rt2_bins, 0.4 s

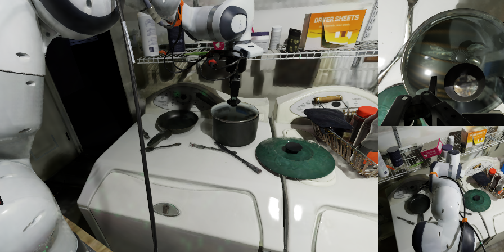R 655 -181 171, 1 2 -100, 95 31 1, 73. Camera -17 -374 460, 74 45 -50, 48 -87 -6

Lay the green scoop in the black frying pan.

0 138 164 178 115 115 152 103
